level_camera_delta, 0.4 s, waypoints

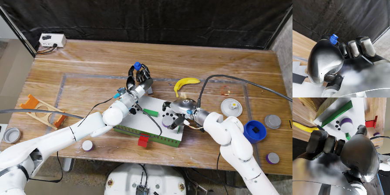R 96 855 338, -33 94 -6, 20 0 -98, 72, tips -36 -121 242, -34 -206 242, -7 -144 142, 13 -146 137, 32 -150 128. L -41 810 579, -22 -15 96, 97 0 22, 29, tips -33 150 231, -35 190 233, -12 153 144, 5 159 133, 24 162 123. Camera 1038, 0 89 46, 100 0 0

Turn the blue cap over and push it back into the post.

R500500500500500500502t500500500i500501500 L501498500481500496493t500500500i500500500
